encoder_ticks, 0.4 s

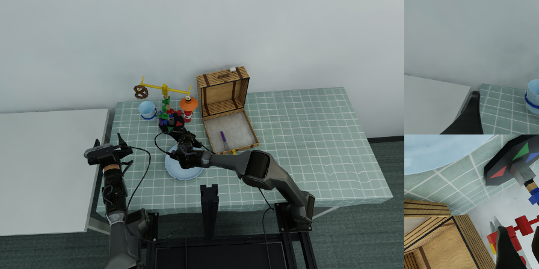R joints 67 128 -96 -65 51 -50, 355 112 115, 80 9 -60, 26 84 47, 24. L joints 18 42 -18 3 -10 -3, 261 371 261, 95 27 -14, 26 -96 -4, 69. Camera -155 49 981, 50 -1 -87, -7 -100 -2
2809,3506,958,1307,2634,1478,24,2248,2529,1846,2083,1931,2014,69

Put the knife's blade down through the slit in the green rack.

2778,3451,1022,1402,2635,1633,24,2248,2529,1846,2083,1931,2014,70
